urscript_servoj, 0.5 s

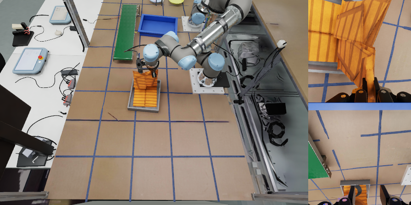R joints 81 -107 112 -90 -53 85, 394 -132 330, 0 62 -79, -100 6 5, 40. L joints -53 -91 -109 -87 74 29, 441 450 208, -4 -41 -91, 20 -90 39, 12. Camera 469 1155 1027, -4 -49 -87, -100 1 4
servoj([1.4092, -1.8643, 1.9476, -1.5671, -0.9171, 1.4796]) # right
rq_move(139) # right
servoj([-0.9229, -1.5832, -1.8954, -1.5201, 1.2899, 0.5108]) # left
rq_move(221) # left

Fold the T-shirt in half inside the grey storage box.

rq_move(141) # right
servoj([-0.8279, -1.6724, -1.8259, -1.6009, 1.2591, 0.6344]) # left
rq_move(254) # left
